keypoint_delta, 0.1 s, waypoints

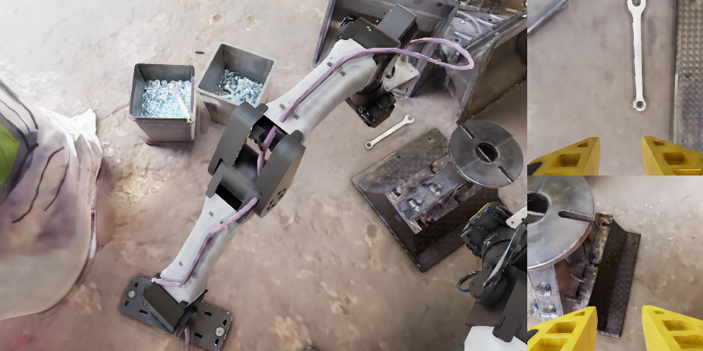R 360 549 141, 48 72 50, 72 0 -69, 29. L 229 681 409, 32 94 10, 55 -9 -83, 26. Camera 785, 3 93 37, 100 -3 0

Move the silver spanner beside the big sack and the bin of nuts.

R500501500498498503504498497 L550548499505499501496500506
